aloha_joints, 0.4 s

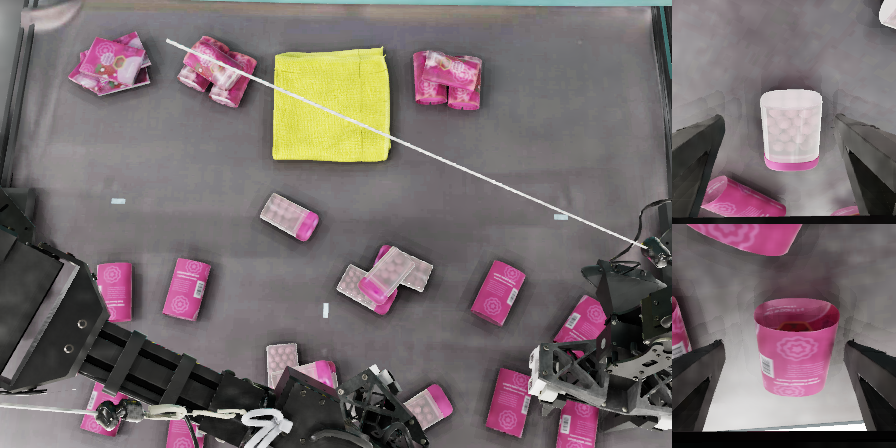R joints 23 -4 60 42 27 89, -161 -267 23, -37 9 -93, -22 -98 0, 63. L joints -23 43 -27 13 65 121, -182 -73 27, 13 -22 -97, 85 52 0, 58. Camera -169 6 806, 28 1 -96, 2 -100 0
[-0.404, 0.754, -0.473, 0.233, 1.135, 2.109, 0.93, 0.406, -0.078, 1.045, 0.736, 0.472, 1.558, 1.00]

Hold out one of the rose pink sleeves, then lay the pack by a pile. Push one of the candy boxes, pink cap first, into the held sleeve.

[-0.391, 0.781, -0.471, 0.234, 1.122, 2.117, 0.74, 0.410, -0.060, 1.059, 0.753, 0.459, 1.544, 0.84]
